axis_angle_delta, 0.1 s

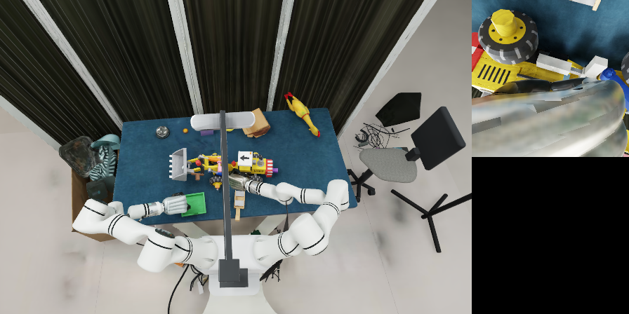R 395 -49 87, 66 -25 -71, 7 96 -27, 0, tips -3 96 109, -19 101 142, -18 82 83, -33 77 73, -53 77 67. L 267 254 54, 26 2 -97, 7 -100 0, 19, tips -5 95 133, 14 113 158, 19 77 104, 39 77 99, 54 76 80. Camera -154 7 1356, 45 -3 -89, -6 -100 0

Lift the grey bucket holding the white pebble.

right position: 0.0 0.2 0.2; rotation: 0.76 -0.48 0.43 0.4; thumb: 0.0 0.0 0.0; index: 0.0 0.0 0.0
left position: -0.1 -0.1 -0.5; rotation: 0.17 0.56 0.81 0.4; gripper: 2.7; thumb: 0.0 0.0 0.0; index: 0.0 0.0 0.0; ring: 0.0 0.0 0.0
